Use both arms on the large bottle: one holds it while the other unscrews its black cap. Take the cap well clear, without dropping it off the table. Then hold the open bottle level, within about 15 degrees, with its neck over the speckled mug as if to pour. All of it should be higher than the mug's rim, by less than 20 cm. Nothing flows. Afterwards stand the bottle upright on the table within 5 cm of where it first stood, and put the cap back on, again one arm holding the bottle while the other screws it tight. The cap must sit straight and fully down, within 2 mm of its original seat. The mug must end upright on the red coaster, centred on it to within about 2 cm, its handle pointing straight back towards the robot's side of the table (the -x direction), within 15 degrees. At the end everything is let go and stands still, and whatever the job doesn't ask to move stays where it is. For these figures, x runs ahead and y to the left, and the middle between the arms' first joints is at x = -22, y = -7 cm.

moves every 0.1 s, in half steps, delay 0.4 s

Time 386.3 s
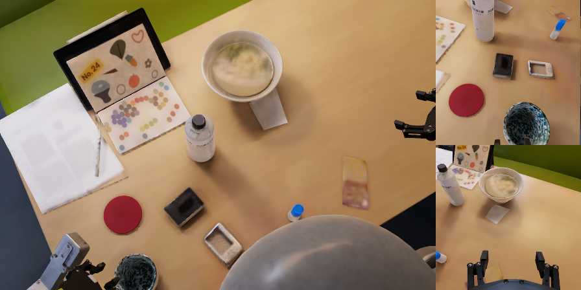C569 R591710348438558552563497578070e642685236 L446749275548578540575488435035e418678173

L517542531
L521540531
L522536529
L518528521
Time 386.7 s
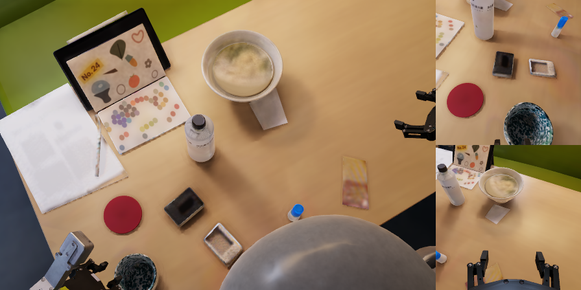C569 R591710348438558552563497578070e642685236 L447754277547579540575488435035e419684174

L514520515
L506510508
L501504503
hold
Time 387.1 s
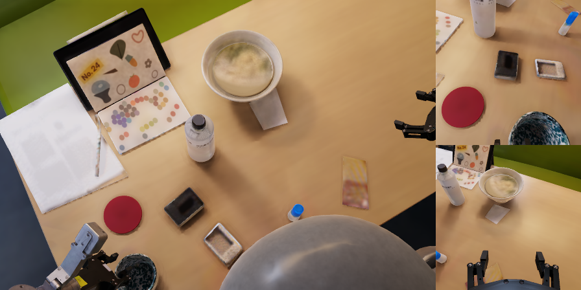C569 R591710348438558552563497578070e642685236 L451762282548578540575488435035e421694178

hold
L500500500501498503465
L500500500501498503465
L501498498500500500478
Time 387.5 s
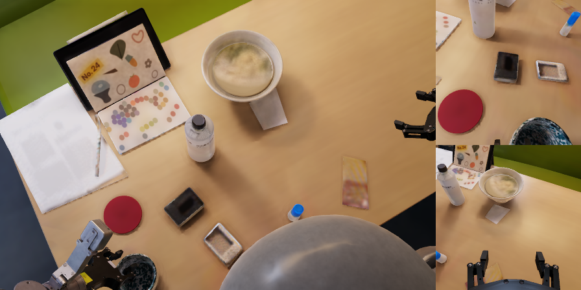C569 R591710348438558552563497578070e642685236 L451763283548578540575487435035e421697179

L498498499500500500493
L497500501500500500493
L499500502500500500493
hold
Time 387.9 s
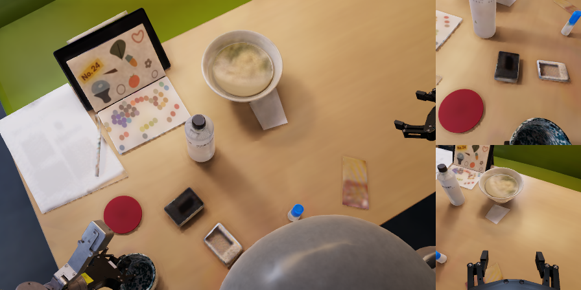C569 R591710348438558552563497578070e642685236 L452763283547578540575488435008e422697179

hold
hold
hold
L502482501
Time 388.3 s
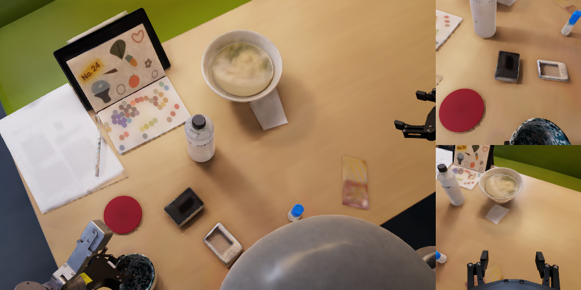C569 R591710348438558552563497578070e642685236 L451763283547578540575488435008e421696179

L500464500
L490448518502490501493
L481444531502480501493
L471464553502468501493
L464486572502458501493
L466494579503454499493
L463492580504452499493
